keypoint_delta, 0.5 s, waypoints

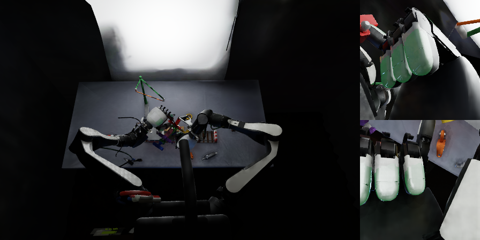R 55 1089 475, 21 86 46, 50 -50 71, 56, tips 28 108 71, 34 29 79, 15 70 -3, 30 67 -19, 44 66 -31. L -24 1074 540, 65 73 21, 45 -60 66, 11, tips 9 -92 84, 7 -54 87, 16 -80 19, 36 -79 13, 54 -79 7. Camera 1203, 2 89 46, 100 -2 0

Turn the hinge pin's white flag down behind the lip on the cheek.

R502510503498503498502498504t500499500i500501500 L499499502493508493503494507t500500500i500500500r500500500
